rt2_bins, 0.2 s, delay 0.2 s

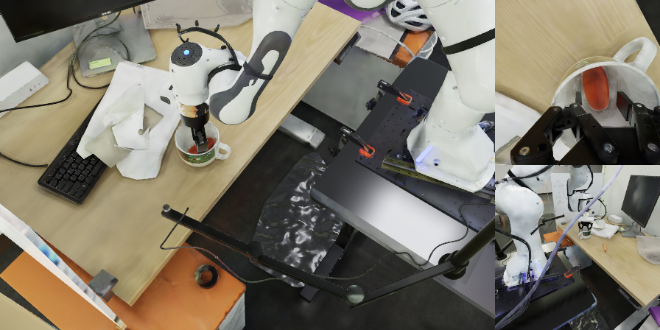R 530 322 60, 0 1 -100, -79 61 0, 52. Camera -9 835 1183, 30 -41 -86, -81 -59 0

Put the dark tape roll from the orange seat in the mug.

0 115 140 146 134 124 128 105
